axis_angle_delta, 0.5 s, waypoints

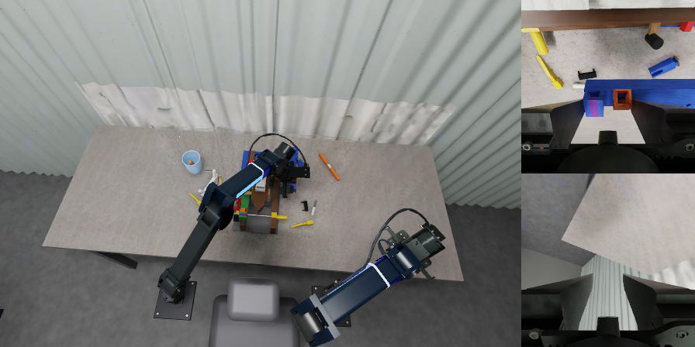R 138 -469 315, 32 -51 -80, 84 55 -1, 37. L 428 -130 156, 9 -44 -89, 99 -1 11, 58. Camera -82 -27 1173, 47 2 -88, 4 -100 0

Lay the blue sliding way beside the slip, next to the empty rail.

right position: 0.0 0.0 0.1; rotation: -0.28 0.51 0.81 0.3; gripper: 3.8
left position: -2.8 -0.8 -7.8; rotation: 0.69 0.71 -0.14 7.7; gripper: 1.7
